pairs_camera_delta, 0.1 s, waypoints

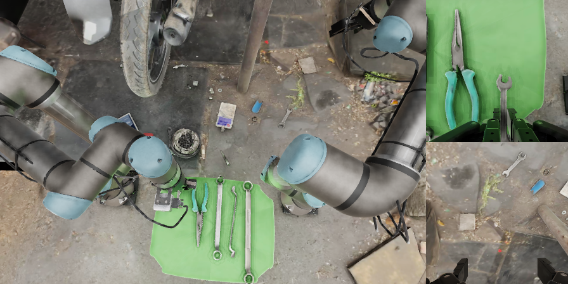R 452 -383 786, -12 -8 99, -97 20 -10, 88. L -109 147 719, 5 39 92, -99 -7 8, 13. Camera 1049, 1 -36 -93

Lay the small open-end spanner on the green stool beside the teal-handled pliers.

R: position x=+0 y=-1 z=+0 rotation rx=+0.1 ry=+0.1 rz=-0.1 | L: position x=-35 y=+54 z=-13 rotation rx=+0.9 ry=-3.8 rz=-1.1 grip=-13
